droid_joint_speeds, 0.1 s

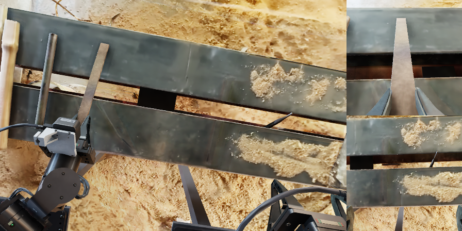R joints -13 78 98 -83 -6 -11, 278 -297 306, 46 0 -89, -2 -100 -1, 98. L joints -37 72 28 0 -28 -25, 300 120 97, 80 -1 -60, 0 -100 2, 22. Camera 385 -50 637, -7 -7 -100, 17 -98 5

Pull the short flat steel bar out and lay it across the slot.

[0.00, 0.00, 0.00, 0.00, 0.00, 0.00, 0.00, -0.03, 0.20, -0.15, 0.29, 0.00, -0.09, 0.83]
